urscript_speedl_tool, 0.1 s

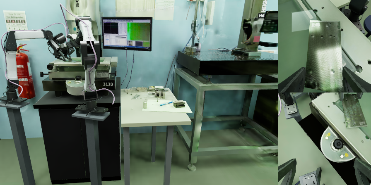R -415 152 1257, -53 76 38, 56 -3 83, 81. L -532 224 1432, 69 65 -33, -43 0 -90, 51. Camera 515, 0 32 95, 100 -1 0

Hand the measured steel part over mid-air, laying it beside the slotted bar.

speedl(in_tool([-0.005, -0.027, 0.017, 0.02, -0.08, 0.09]), a=5) # right
rq_move(21) # right
speedl(in_tool([0.081, 0.040, -0.044, -0.02, -0.03, 0.02]), a=5) # left
rq_move(229) # left
